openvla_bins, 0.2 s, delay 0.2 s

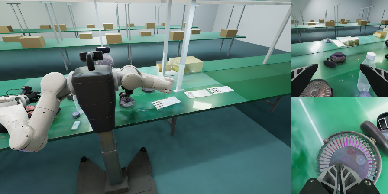R -179 21 1308, -35 74 58, 22 -54 81, 0. L -742 -26 1000, 13 -30 94, 99 7 -11, 82. Camera 813, 1 -84 -55

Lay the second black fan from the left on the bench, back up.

130 119 125 128 130 128 124 128 128 128 128 128 128 255
